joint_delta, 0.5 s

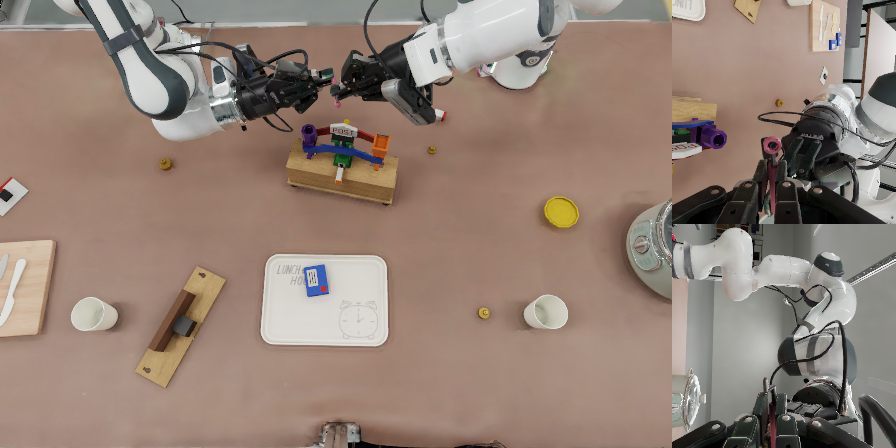R joints 37 1 -3 -140 118 94 119, 329 -13 395, -15 96 23, -6 -24 97, 8. L joints -48 -8 3 -124 -62 136 -3, 366 9 406, -8 -79 -61, 2 -61 79, 8. Camera 852 20 1050, -33 -2 -94, -1 100 -2

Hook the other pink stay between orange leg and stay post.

R500500500500500500500512 L500500500500499500502492
